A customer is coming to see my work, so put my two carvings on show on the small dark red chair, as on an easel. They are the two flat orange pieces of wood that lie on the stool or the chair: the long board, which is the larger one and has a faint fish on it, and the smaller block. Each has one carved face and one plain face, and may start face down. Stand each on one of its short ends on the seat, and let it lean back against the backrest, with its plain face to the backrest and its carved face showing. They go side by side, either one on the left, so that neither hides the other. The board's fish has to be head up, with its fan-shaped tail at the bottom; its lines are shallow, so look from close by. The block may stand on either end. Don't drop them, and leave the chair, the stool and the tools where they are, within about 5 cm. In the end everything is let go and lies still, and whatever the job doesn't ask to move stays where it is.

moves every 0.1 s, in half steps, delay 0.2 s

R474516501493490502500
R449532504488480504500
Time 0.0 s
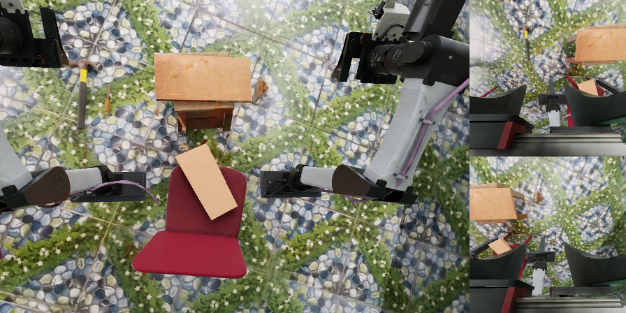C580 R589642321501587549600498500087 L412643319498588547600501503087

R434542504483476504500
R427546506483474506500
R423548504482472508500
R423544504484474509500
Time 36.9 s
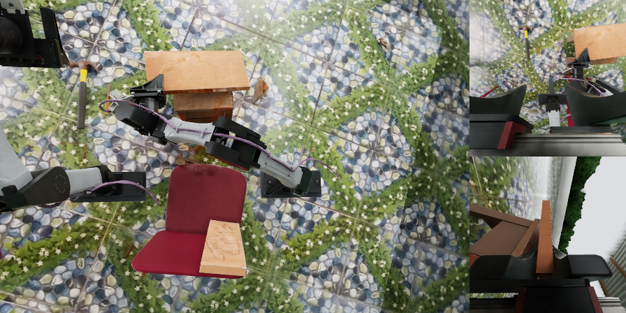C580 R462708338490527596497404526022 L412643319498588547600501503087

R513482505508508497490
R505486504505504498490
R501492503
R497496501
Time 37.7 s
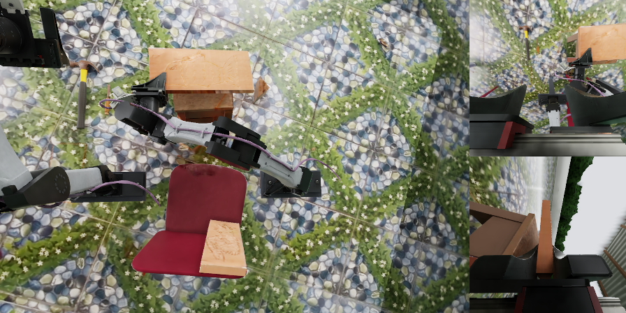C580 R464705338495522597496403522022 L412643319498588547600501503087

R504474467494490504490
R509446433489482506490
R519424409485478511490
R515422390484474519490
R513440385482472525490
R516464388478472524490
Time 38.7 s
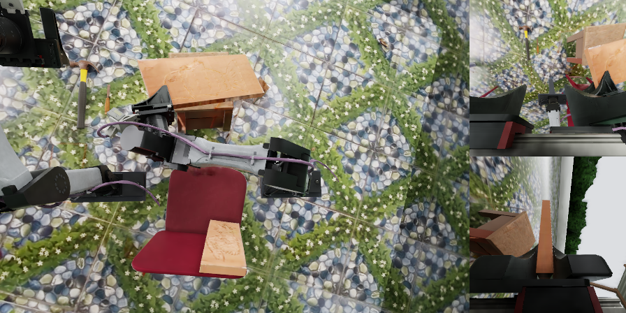C580 R469673311468528591511406533022 L412643319498588547600501503087

R508492391477476525490
R506504403479478522490
R506518414481480516490
R506526414480480512490
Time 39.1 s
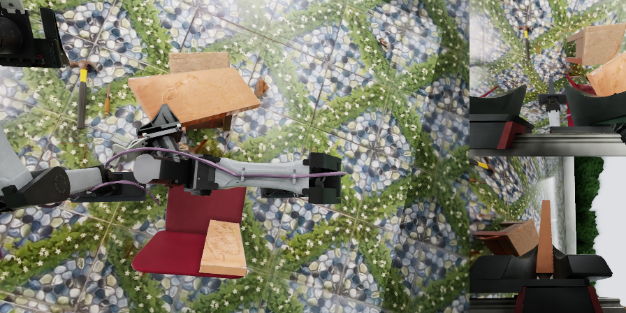C580 R471660294451527583523412542022 L412643319498588547600501503087

R505526410480478512490
R504524407480478514490
R505524405478476513490
R505528405478476513490
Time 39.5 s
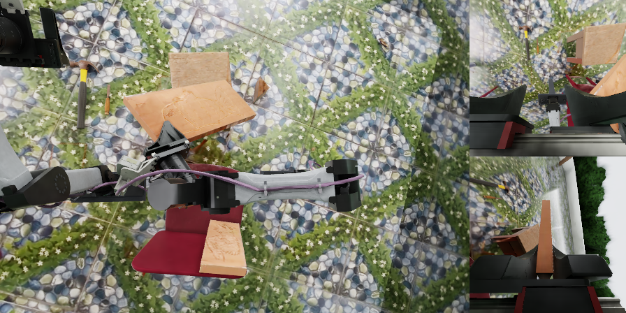C580 R473654281441525576528417549022 L412643319498588547600501503087

R504532407479476511490
R503536405477476510490
R505540401477474508490
R503540400477474510490
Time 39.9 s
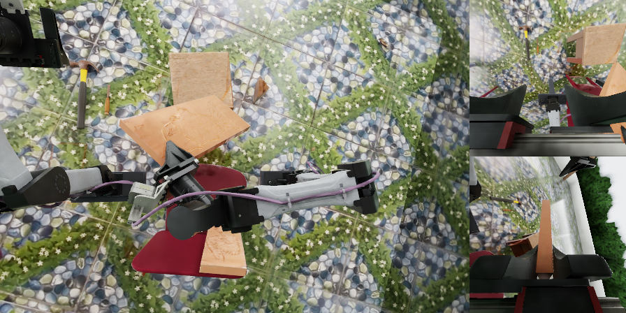C580 R476649267430523568530424557022 L412643319498588547600501503087

R503544398475474509490
R502544397475474509490
R502546396475474509490
R500548395475474509490
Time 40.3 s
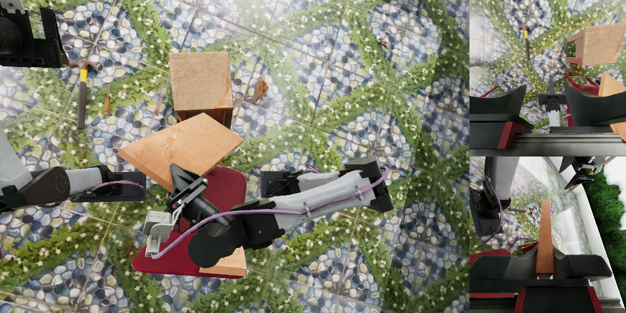C580 R479646253420521557529432567022 L412643319498588547600501503087

R500548395473474509490
R500548395473476509490
R499550394472476511490
R497550392472476511490
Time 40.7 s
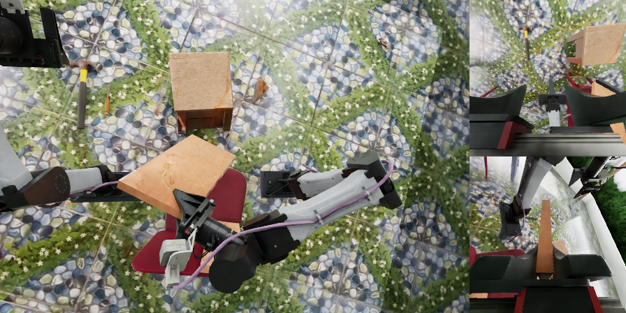C580 R481645238412519544526440576022 L412643319498588547600501503087

R497552392473476509490
R496554391473476509490
R494558390471476508490
R491564391474478505490
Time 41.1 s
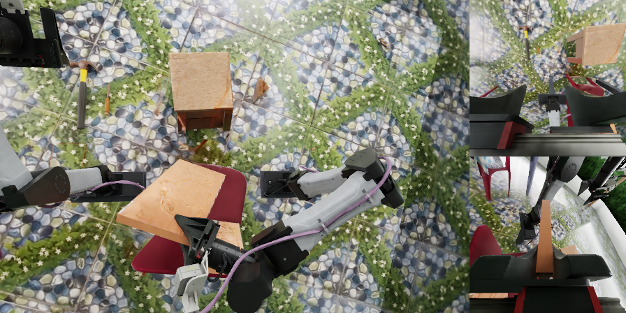C580 R482643224406513533523451584022 L412643319498588547600501503087

R488570411481482499490
R483576418484482498490
R481578424484484498490
R481576422484482498490
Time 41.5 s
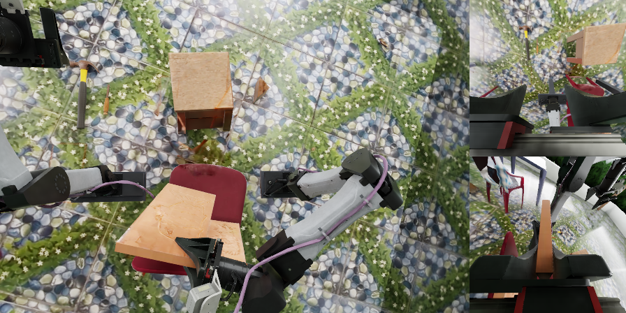C580 R483642214404507526522461589022 L412643319498588547600501503087

R482576424486482497490
R485574430487482495490
R485572434488482493490
R484570436487482495490
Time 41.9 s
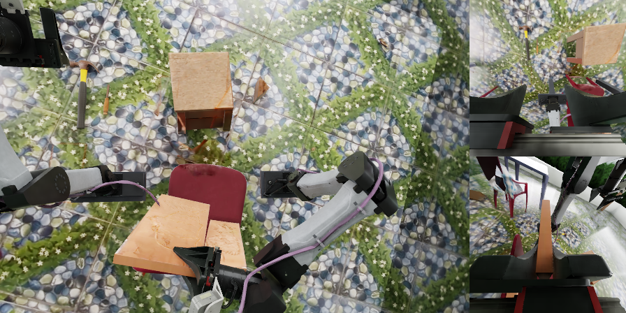C580 R482643209403504524522465591022 L412643319498588547600501503087

R484568436487482495490
R485570434487480495490
R485572434490480494490
R485570440490482494490
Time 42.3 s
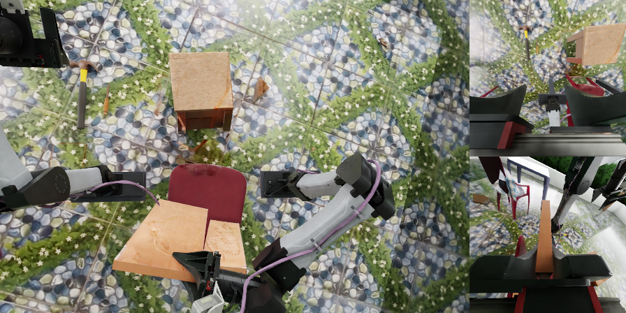C580 R482643206403503523521468592021 L412643319498588547600501503087

R487570445492482493490
R487568450492482493490
R487568450492482493490
R487568450493482491490
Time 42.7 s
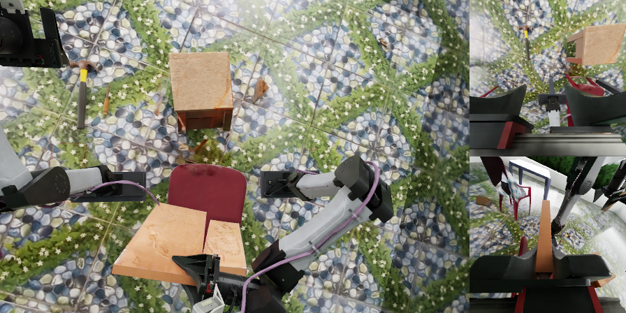C580 R482644205403502523521469593021 L412643319498588547600501503087

R487566450493482491490
R490560455493482491490
R493538463491484494490
R495514474490488498490
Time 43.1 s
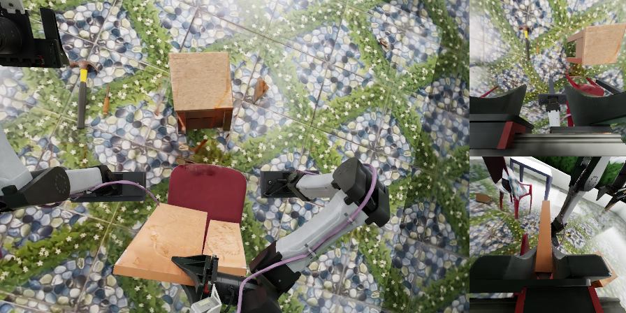C580 R481651202402505520518468593021 L412643319498588547600501503087

R497500486493494502490
R498498495
hold
hold
